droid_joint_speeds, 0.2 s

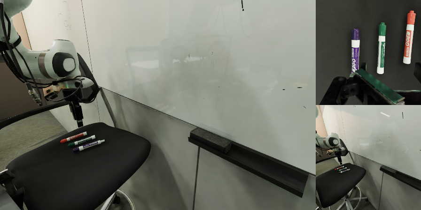R joints 30 39 1 -114 -3 153 54, 510 315 -44, 1 0 -100, 35 94 1, 77. Camera 168 -373 310, 75 54 -37, 58 -81 -1

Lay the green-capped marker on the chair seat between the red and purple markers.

[0.01, -0.31, 0.02, -0.16, 0.00, -0.13, 0.02, 0.00]
